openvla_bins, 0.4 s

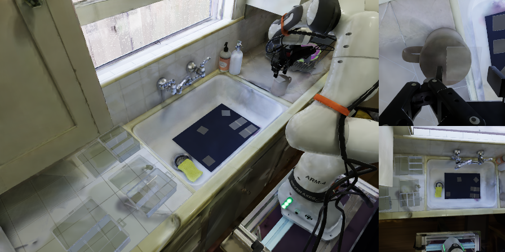R 481 -275 1280, 1 68 73, -87 37 -33, 61. Camera 868, 0 -69 -73

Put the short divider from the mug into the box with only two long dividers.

107 133 118 155 155 100 178
